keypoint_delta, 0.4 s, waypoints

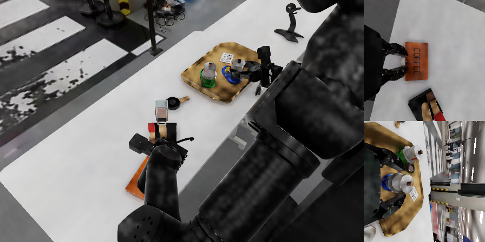R 273 832 991, -52 40 76, 82 0 57, 79. L -88 877 414, -23 97 11, 45 0 89, 36. Camera 918, 0 79 62, 100 0 0

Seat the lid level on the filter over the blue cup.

R500500501497501496504500502 L498499500501499505498500497
